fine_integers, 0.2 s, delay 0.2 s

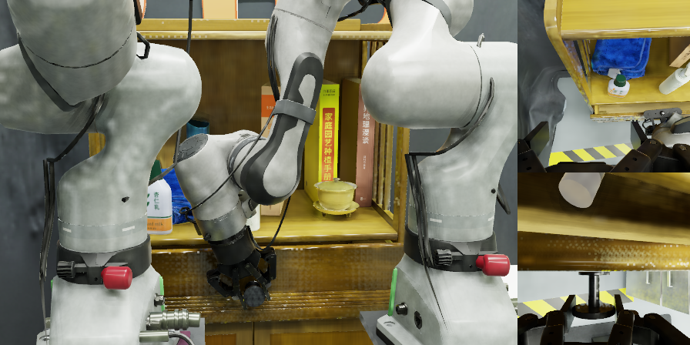R 366 4 -96, 25 -34 -91, -1 -94 35, 45. L 351 274 391, 49 0 -87, -5 -100 -2, 88. Camera -813 103 416, 97 -9 -22, -9 -100 0
36615,351,-9568,27634,547,3454,4504,35058,27438,39091,-30282,790,-7844,8840

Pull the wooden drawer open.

27538,409,-9558,27800,566,3140,479,35059,27438,39093,-30282,790,-7845,8840
